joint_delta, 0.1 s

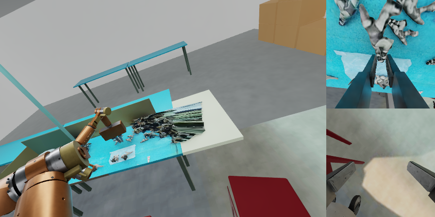R joints 116 -89 -69 -80 12 52 -7, 575 -423 -230, 43 1 -90, 0 -100 -1, 84. L joints 65 45 -125 -76 -43 100 -37, 490 903 61, 0 0 -100, 81 -59 0, 13. Base. Head 43 41. Camera 286 28 698, 52 66 -54, 60 -73 -33

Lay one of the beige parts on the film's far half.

L578503457458468492665497 B500500500 E500500
